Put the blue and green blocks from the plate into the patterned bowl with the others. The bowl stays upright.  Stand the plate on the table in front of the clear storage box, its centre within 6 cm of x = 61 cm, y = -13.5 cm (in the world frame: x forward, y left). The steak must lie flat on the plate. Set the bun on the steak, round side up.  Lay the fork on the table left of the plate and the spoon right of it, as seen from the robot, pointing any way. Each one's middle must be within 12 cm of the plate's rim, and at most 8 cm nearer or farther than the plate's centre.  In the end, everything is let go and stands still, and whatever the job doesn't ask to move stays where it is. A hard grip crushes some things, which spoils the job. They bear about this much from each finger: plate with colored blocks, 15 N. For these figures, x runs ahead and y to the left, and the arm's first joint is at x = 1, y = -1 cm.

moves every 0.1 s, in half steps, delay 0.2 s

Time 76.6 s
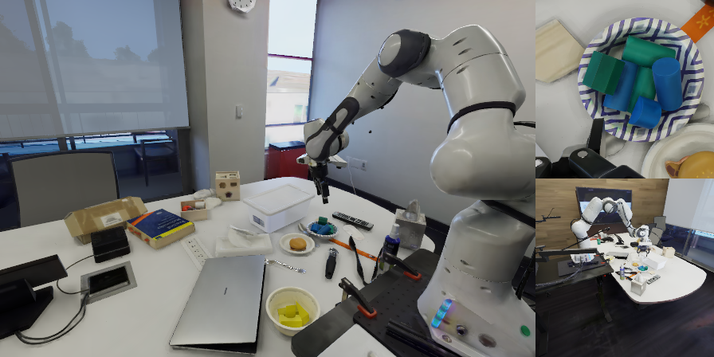C521 R559623504522597502508501400088e588489418

R482520502499500506500
R463538503498500512500
R439566506499502522500
R418586508498504532500
R414602507497506538500
R420610510495508540500
R440612512496506532500
R458612515497502524500
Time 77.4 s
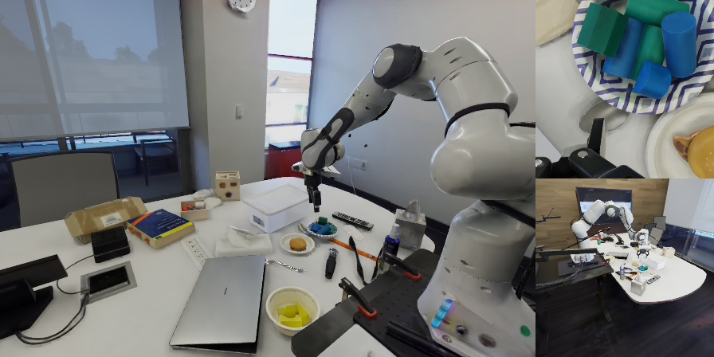C521 R549636504512599502507501400088e587497422

R470600514500500516500
R478586513500500514500
R484566514501498510500
R488552517501498508500
R490538517503498506500
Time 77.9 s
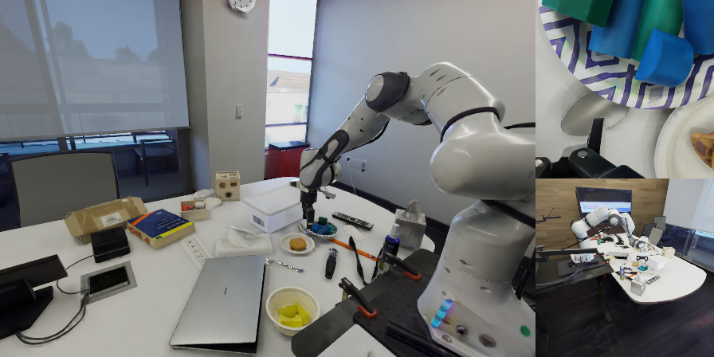C521 R544655504503600499504499400088e587512428

R490530515503498504500
R492524513503496504500
R493520511503496504500
R493512511501496504500
R494506511501496504500
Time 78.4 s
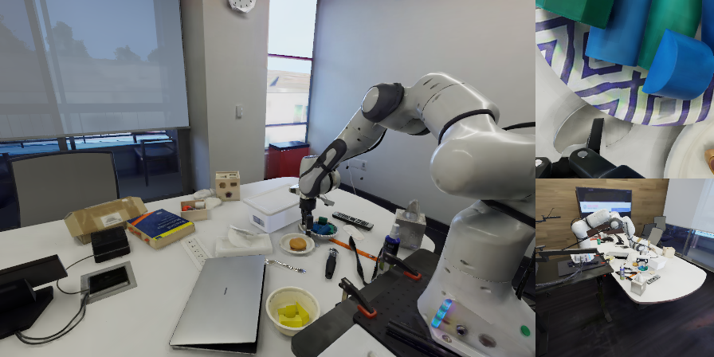C521 R544663504502600499503499400088e586519430

R500502512501496504500
R507500509
R511498507
R511498506
R514498498501484506500
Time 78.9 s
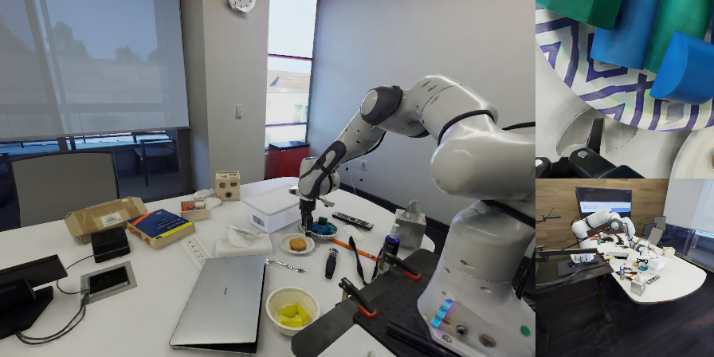C521 R544664505502600500504500400088e586520430

R517496490501470506500
R522496485501460506500
R525496477501454506500
R526492473499452508500
R524488473499450508500
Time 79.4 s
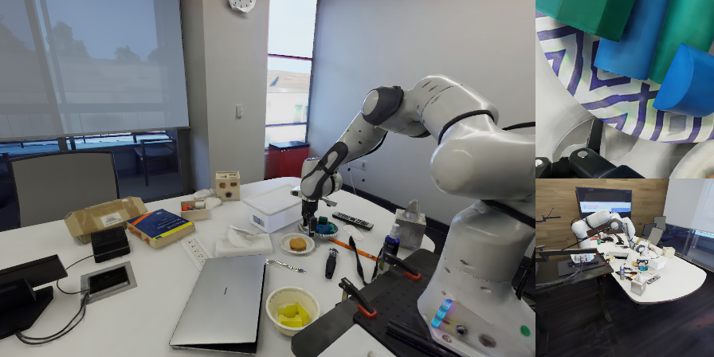C521 R547665505503600500517500401088e588520430

R526484473499450508500
R525482475499450508500
R525478475499450508500
R525476477499450508500e537464495
R527476477501450506500e537464493
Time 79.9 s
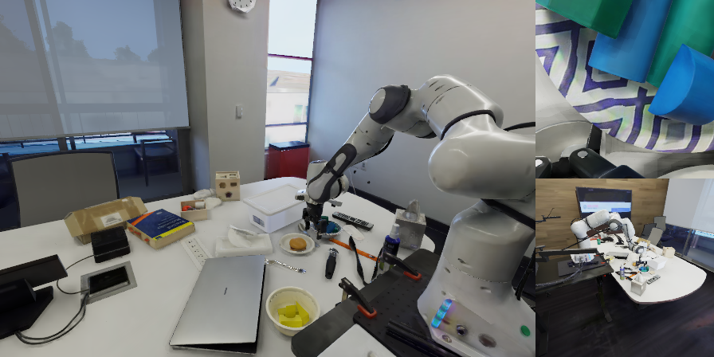C521 R552667502503600500544499410088e593520431

R527476479501450506500
R518476482501464506500
R508476485501478508500
R502476488501486508500
R498476488501490506500
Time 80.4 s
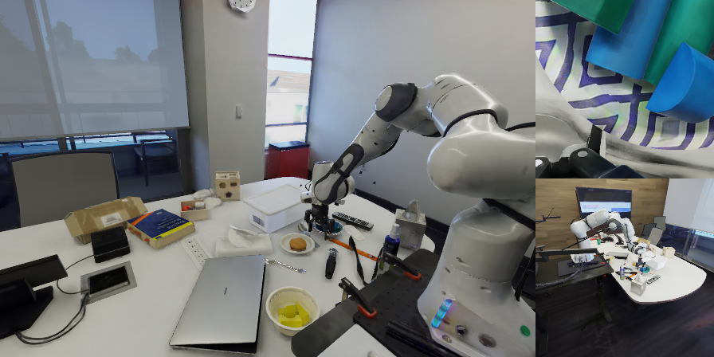C521 R558667500503600500566498425088e597519431

R495476489501492506500
R495476489501494506500
R497480490499496506500
R501486490
R501494492
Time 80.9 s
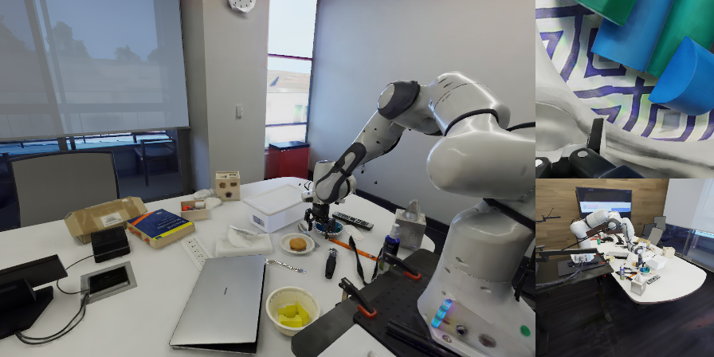C521 R557665500501600501569499428088e598518430

R499500494
R496504498
R496504499
R498502504
R499502504
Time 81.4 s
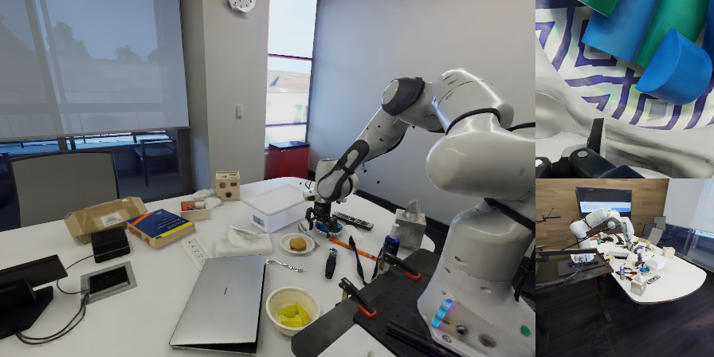C521 R558663498499600500570500428088e600515430

R499502504
R499502504
R499502504
R499502504
R499502504
R499502504
R499502504
R499502504
R498504502
R498504502
R498504500
R498504500
R490502503500506498500
R479500505500512498500
R474496517500526498500
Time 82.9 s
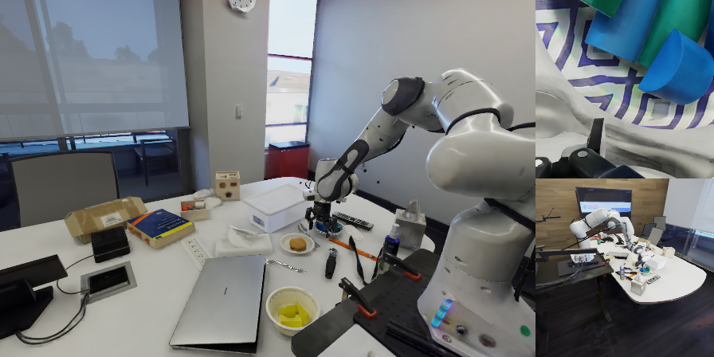C521 R557663499499600500570501428088e600515430

R474494527500536498500
R480496534500548498500
R485500538499556496500
R491504539497560496500
R493506541497562496500
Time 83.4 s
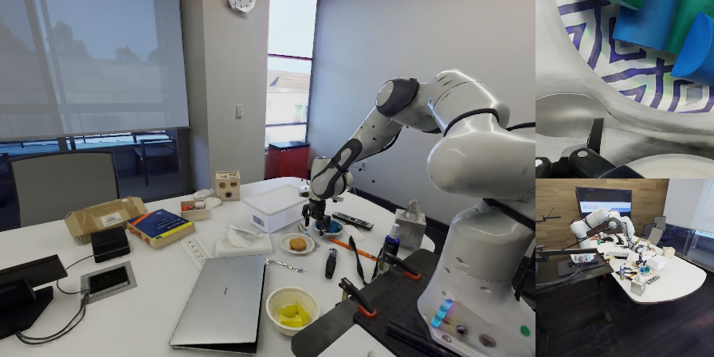C521 R552662503498600501555502417088e596516430

R495506542497562496500
R498508544497562496500
R502508545497562496500
R506508545497564496500
R510508546497564496500
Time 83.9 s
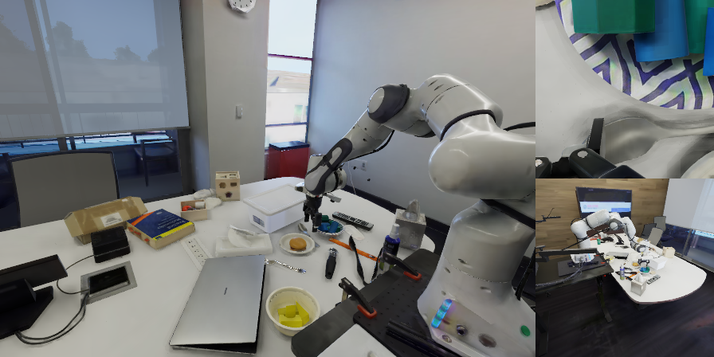C521 R549661511498600501520502402088e591520431

R514508544497564496500
R516510544497564496500
R521514543497564496500
R525516544496564498500
R527518542496564498500
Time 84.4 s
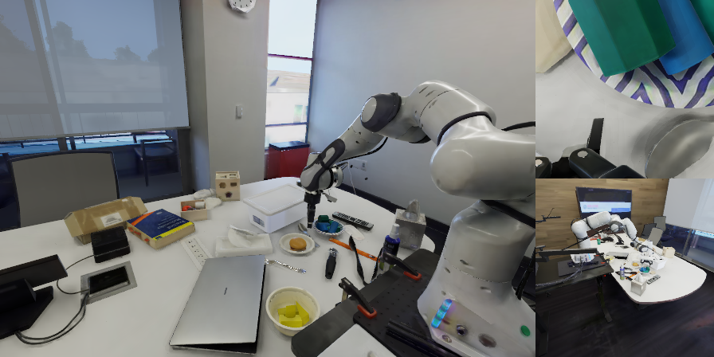C521 R550661519499600501481501402088e587526431

R528516532497558496500
R529514524497552496500
R527512510497540496500
R527510497497530496500
R528508489497518496500
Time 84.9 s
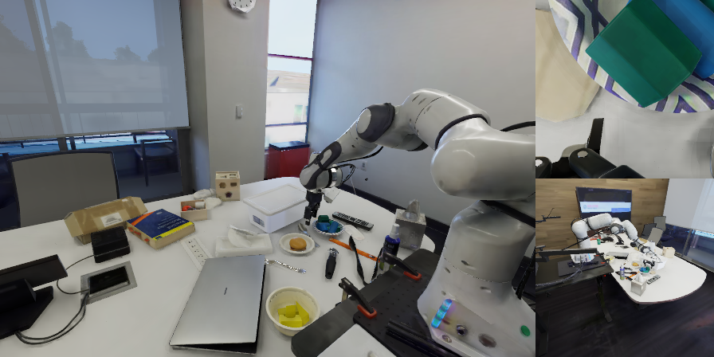C521 R553663526499600502448501415088e586531431

R526506487496512498500
R525504479496504498500
R524504473496498498500
R522502467496490498500
R525500465498482498500
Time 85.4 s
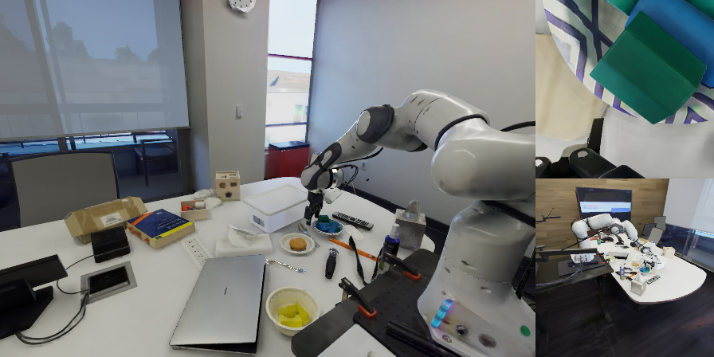C521 R555663526499600502441501419088e586532431

R529494463498478498500
R533490462498474498500
R535488462498474498500
R533488462498472498500
R531488460498472498500e522450499
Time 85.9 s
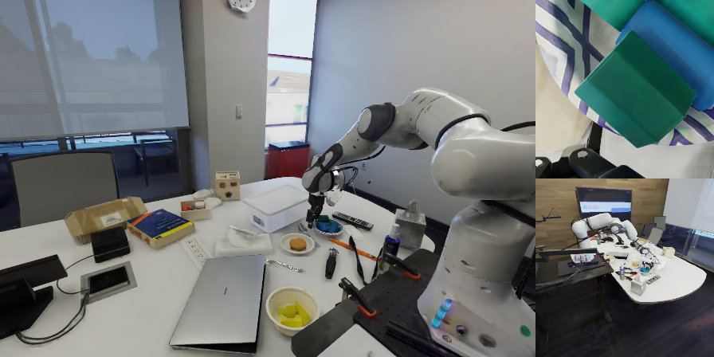C521 R556665522499600501450500414088e586530431

R529488459498472498500e523452497
R529488459498472498500
R534488458498472498500
R533488464498476498500
R528488471498480498500
